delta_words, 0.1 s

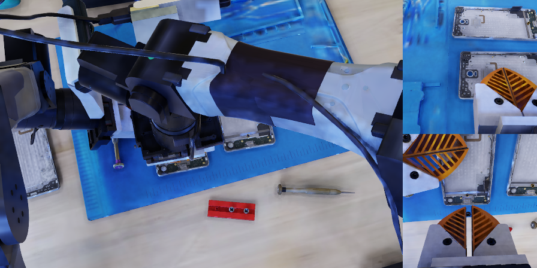R -27 714 222, 1 100 -1, 98 -1 21, 6. L -62 754 306, 86 47 19, 21 0 -98, 0. Camera 771, 0 94 33, 100 0 0

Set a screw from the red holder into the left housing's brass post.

R left 1 up 2 away 2 tipaway 0 close 3 L left 3 down 9 near 2 tipnear 1 tipleft 2
